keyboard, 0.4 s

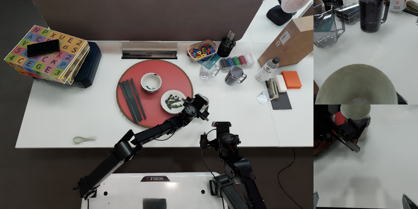R 275 849 222, 0 71 71, 100 -1 1, 86. L 250 925 408, 65 35 67, 72 0 -70, 66. Camera 1024, 1 92 39, 100 -1 0

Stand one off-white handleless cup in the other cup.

L> f15 x41
